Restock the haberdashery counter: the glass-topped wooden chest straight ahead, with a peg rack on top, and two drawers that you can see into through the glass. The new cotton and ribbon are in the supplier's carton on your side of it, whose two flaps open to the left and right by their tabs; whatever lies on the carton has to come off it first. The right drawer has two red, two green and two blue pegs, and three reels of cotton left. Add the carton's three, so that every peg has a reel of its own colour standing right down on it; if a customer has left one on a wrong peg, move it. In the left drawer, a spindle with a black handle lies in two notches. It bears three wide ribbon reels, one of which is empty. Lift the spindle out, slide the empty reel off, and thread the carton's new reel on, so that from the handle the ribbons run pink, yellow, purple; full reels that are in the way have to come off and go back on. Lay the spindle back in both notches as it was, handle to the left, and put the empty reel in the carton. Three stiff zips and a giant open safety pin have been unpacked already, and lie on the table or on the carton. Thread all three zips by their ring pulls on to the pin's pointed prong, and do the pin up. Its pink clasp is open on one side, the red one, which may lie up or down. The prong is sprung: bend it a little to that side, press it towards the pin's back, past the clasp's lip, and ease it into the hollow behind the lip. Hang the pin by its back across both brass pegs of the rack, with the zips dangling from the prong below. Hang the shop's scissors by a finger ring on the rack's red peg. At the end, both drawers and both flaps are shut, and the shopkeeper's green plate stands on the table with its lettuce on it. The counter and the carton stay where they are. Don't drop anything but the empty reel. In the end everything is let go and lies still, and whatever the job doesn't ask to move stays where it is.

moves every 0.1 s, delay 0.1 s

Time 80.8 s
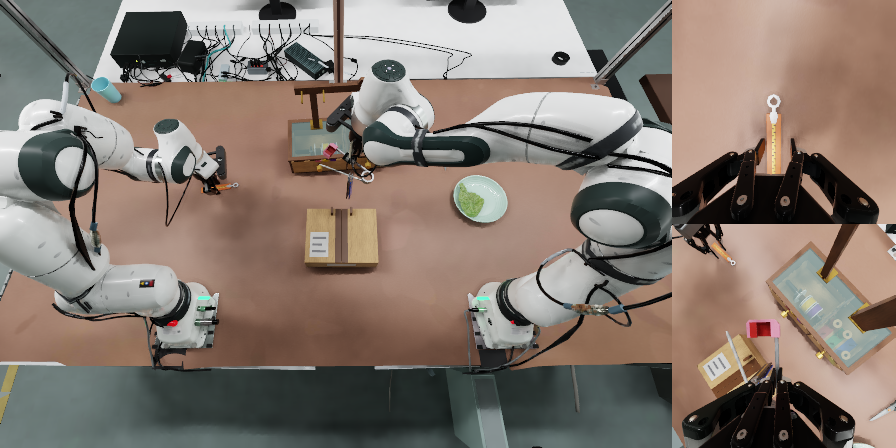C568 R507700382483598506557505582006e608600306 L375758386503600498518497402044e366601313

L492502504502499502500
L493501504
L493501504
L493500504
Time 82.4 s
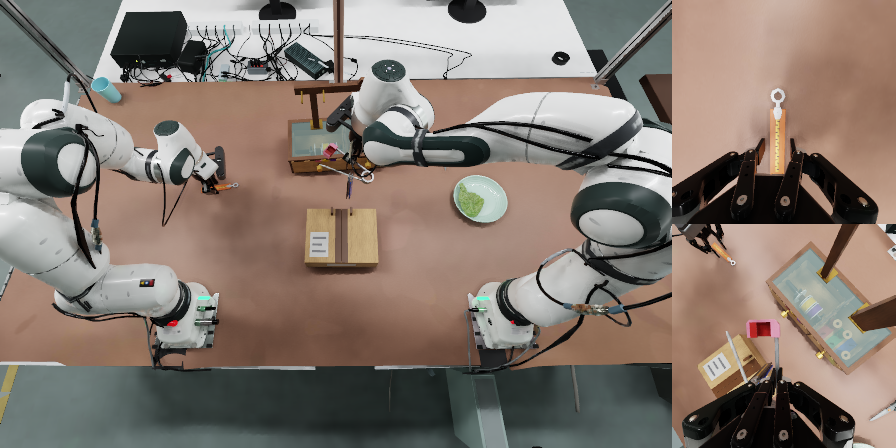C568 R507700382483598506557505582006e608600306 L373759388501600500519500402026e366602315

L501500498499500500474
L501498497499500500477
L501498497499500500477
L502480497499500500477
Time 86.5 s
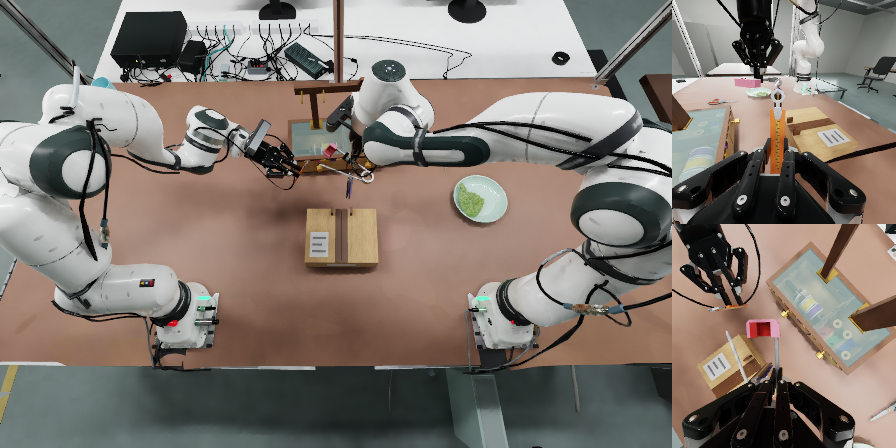C568 R507700382483598506557505582006e608600306 L464714379587538468467496406023e372605319

L525493501503498495490
L524494501503498495490
L521494501502499495490
L520494501502499495490
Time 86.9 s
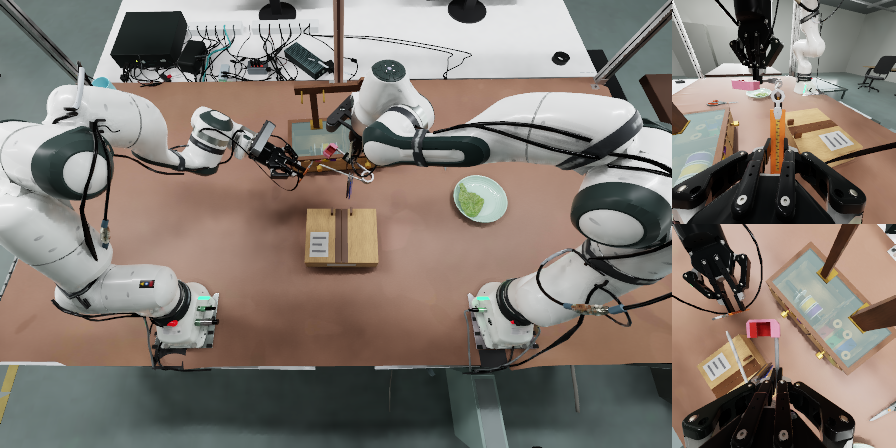C568 R507700382483598506557505582006e608600306 L467714378587538469467496406023e373605319

L521494502502498495490
L520494503502498495490
L518493503502498495490
L516493503502498495490
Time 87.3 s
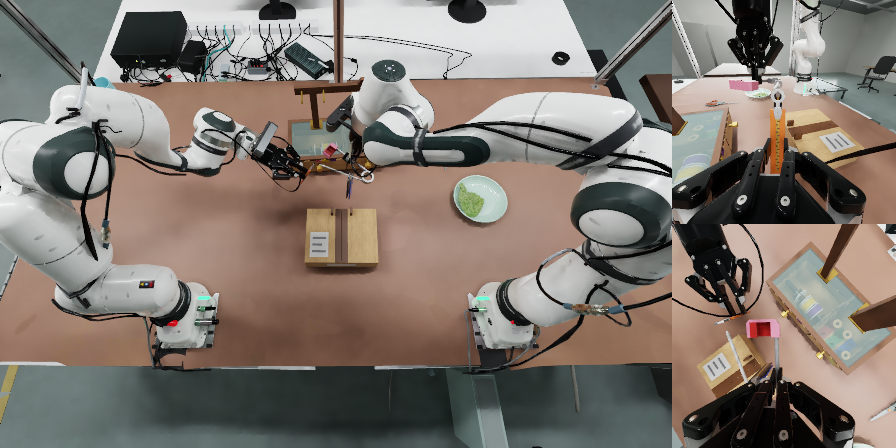C568 R507700382483598506557505582006e608600306 L468715377587538468467496406023e373605319

L515492504503498495490
L515492504503498495490
L515492503503498495490
L513494502502499496490
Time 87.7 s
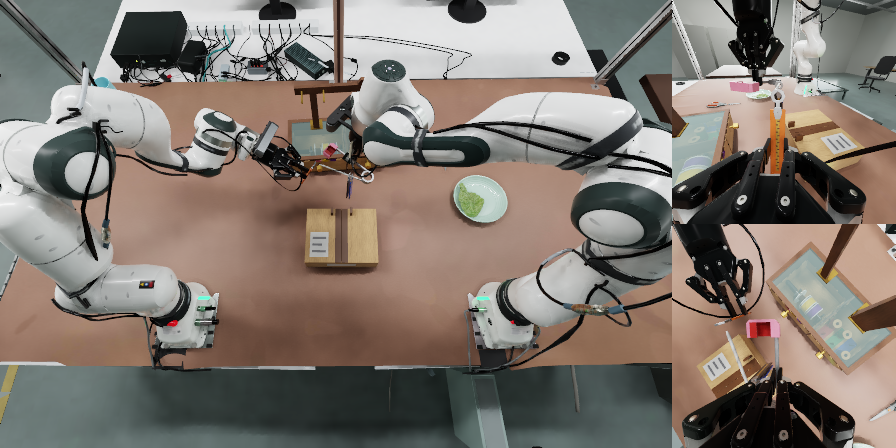C568 R507700382483598506557505582006e608600306 L470714378588537469468498405023e373605319

L508496501
L504498502
L501499502
hold
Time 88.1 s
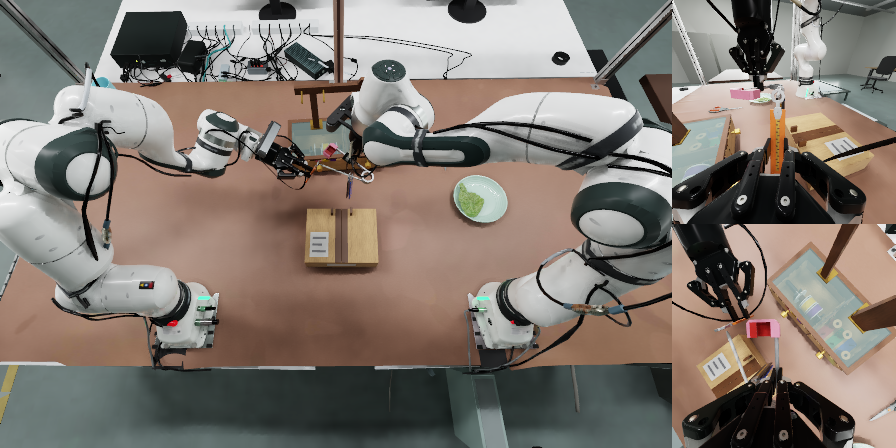C568 R507700382483598506557505582006e608600306 L473713378589535470468500405023e374605319

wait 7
L501501499
L503501499
L503501498
L503502498
L504502498
L504501498
L504501498
L503501498
L504501498
L504502498
L505502498
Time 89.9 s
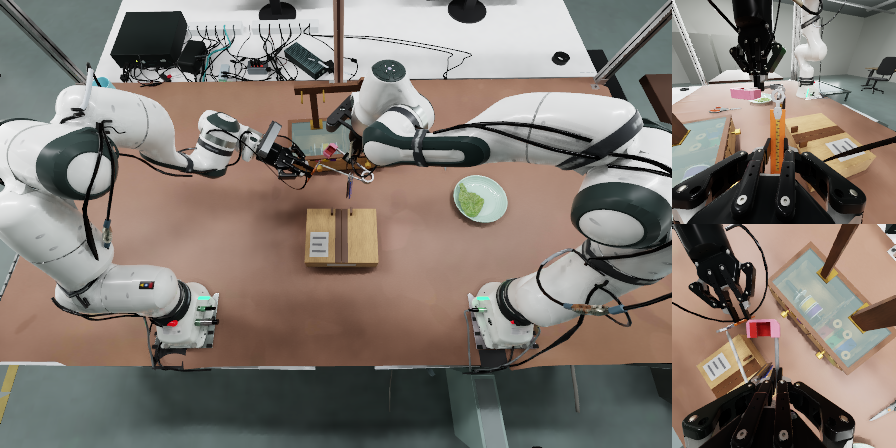C568 R507700382483598506557505582006e608600306 L474713378589535470469500405023e374606320

L505502498
L504502499
L504502499
L504502500
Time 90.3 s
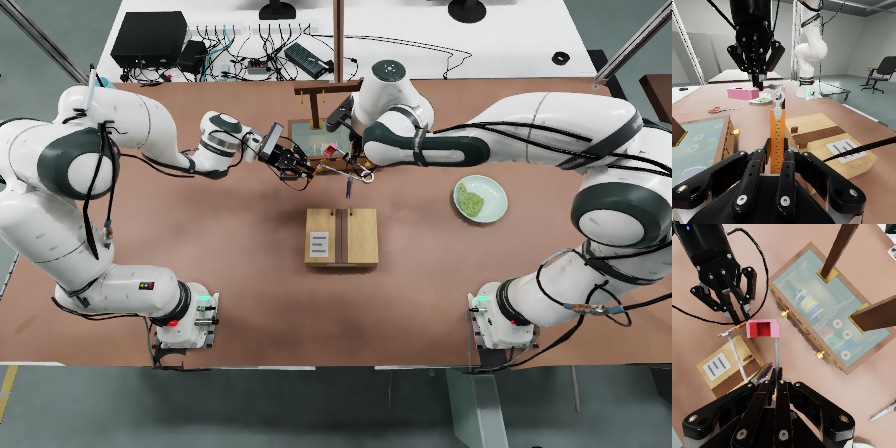C568 R507700382483598506557505582006e608600306 L475714377589535470468500405023e375606320

L505502500
L505501500
L505501500
L503501500
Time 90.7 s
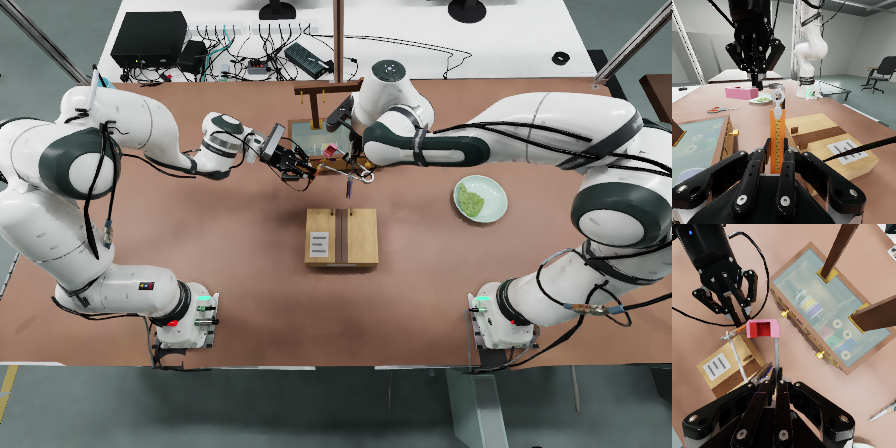C568 R507700382483598506557505582006e608600306 L476714377589535470468500405023e375606321

hold
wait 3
L505500500500500499490
L509501499499500498490
L516503495498500496490
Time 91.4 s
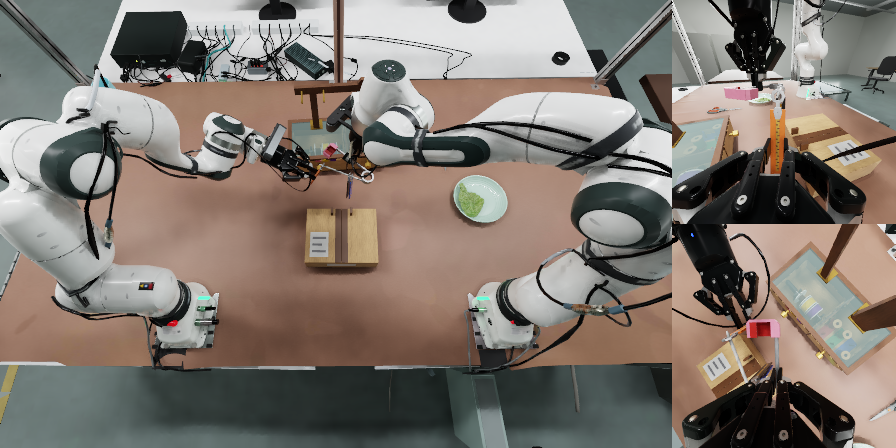C568 R507700382483598506557505582006e608600306 L477714377589534470469500405023e375606321

L522505493498500494490
L527506491497501492490
L529507491497501491490
L530507492497501491490
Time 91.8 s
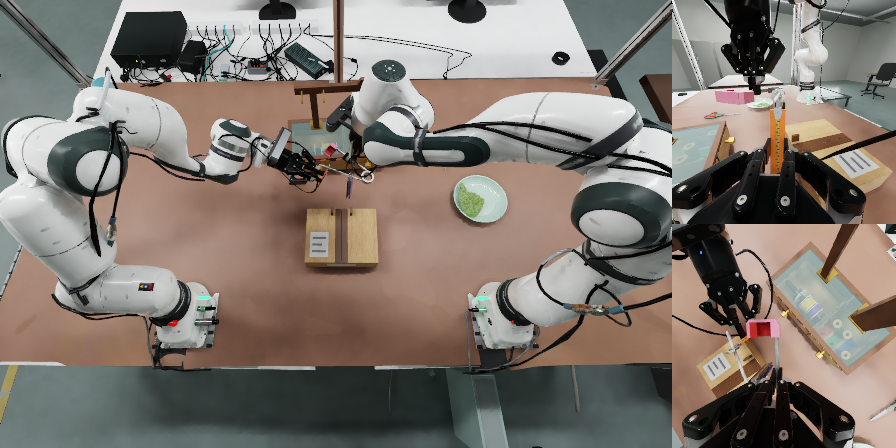C568 R507700382483598506557505582006e608600306 L483715374591528470469500405023e376609324

L529507492497500491490
L527505493497500492490
L524504493497500493490
L520502495498501494490
